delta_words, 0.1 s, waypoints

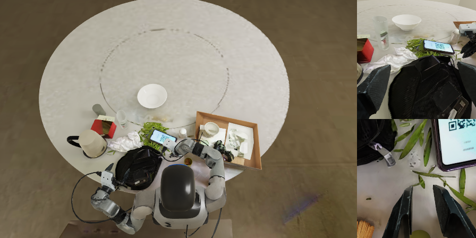R -26 1107 371, -29 94 17, 54 1 84, 23. L -282 965 250, 34 24 91, 94 -4 -35, 82. Camera 1140, 0 88 48, 100 0 0

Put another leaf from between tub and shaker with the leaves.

R left 1 down 3 tipaway 0 open 1 L right 0 tipaway 0
